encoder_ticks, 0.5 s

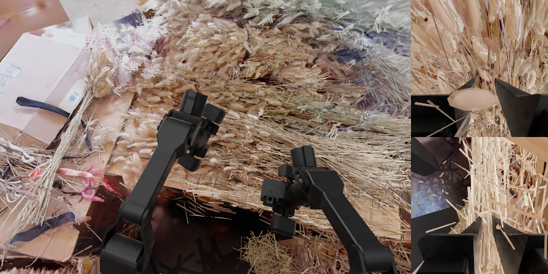R joints -5 99 61 -49 -14 -73, 305 -214 34, 7 23 -97, 93 -35 -2, 10. L joints -25 136 125 -53 14 -79, 497 -44 101, 30 -40 -87, 70 -52 48, 29. Camera 152 2 817, 44 -4 -90, -10 -100 0
1995,3176,2744,1486,1892,1213,10,1767,3591,3471,1448,2204,1147,29

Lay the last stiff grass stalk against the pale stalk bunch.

1995,3176,2744,1486,1892,1213,5,1758,3630,3492,1461,2197,1141,25
